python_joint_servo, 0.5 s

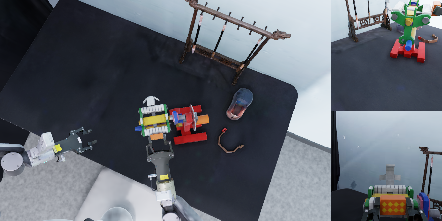R joints 41 51 -98 -108 22 -40 -49, 393 -27 230, 75 59 30, 60 -80 6, 39. L joints -8 91 73 -127 -50 -22 18, 293 211 113, 73 -51 -45, -57 -82 0, 37. Camera 321 -96 1029, 21 11 -97, 48 -88 0
right.servo_j([0.722, 0.892, -1.706, -1.881, 0.384, -0.700, -0.848])
right.gripper.move(0.039)
left.servo_j([-0.142, 1.591, 1.270, -2.222, -0.872, -0.388, 0.309])
left.gripper.move(0.037)

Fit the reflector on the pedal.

right.servo_j([0.712, 0.879, -1.707, -1.857, 0.376, -0.712, -0.850])
right.gripper.move(0.000)
left.gripper.move(0.038)
